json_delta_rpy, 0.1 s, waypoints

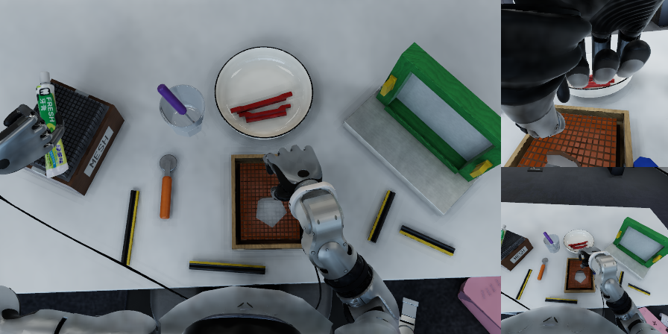R 263 -35 89, -8 35 -93, -97 -23 0, 22, tips 7 -75 135, 5 -110 135, 13 -74 87, 27 -78 83, 40 -81 75. L 326 339 169, 79 18 -59, 25 -97 3, 55, tips -9 62 136, -10 131 133, 5 79 82, 19 82 79, 34 82 75. Camera 61 -6 947, 25 1 -97, 4 -100 0

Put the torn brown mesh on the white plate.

{"right": {"position": {"x": -9.9, "y": -0.9, "z": -2.7}, "rotation": {"roll": 0.3, "pitch": 0.5, "yaw": -1.4}, "grip": 0.31, "thumb": {"thumb_x": 0.0, "thumb_y": -0.1, "thumb_z": 0.0}, "index": {"index_x": 0.3, "index_y": 1.7, "index_z": -0.5}}, "left": {"position": {"x": -0.2, "y": 0.2, "z": -0.2}, "rotation": {"roll": 0.4, "pitch": 0.3, "yaw": -0.5}, "grip": 0.69, "thumb": {"thumb_x": 0.4, "thumb_y": 1.2, "thumb_z": -0.1}, "index": {"index_x": 0.4, "index_y": -1.2, "index_z": 0.1}}}
